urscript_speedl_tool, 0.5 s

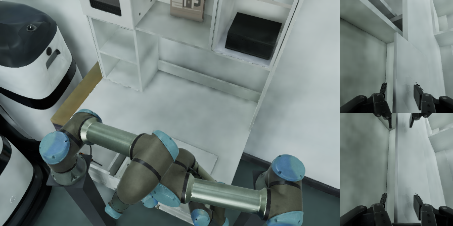R 92 1481 647, -15 47 87, 23 -84 49, 45. L -79 1478 728, 3 51 86, 23 -84 49, 46. Camera 1482, 0 81 58, 100 0 0

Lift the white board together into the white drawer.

speedl(in_tool([0.000, 0.024, 0.000, 0.00, 0.00, 0.00]), a=5) # right
rq_move(121) # right
speedl(in_tool([0.000, 0.024, 0.000, 0.00, 0.00, 0.00]), a=5) # left
rq_move(121) # left
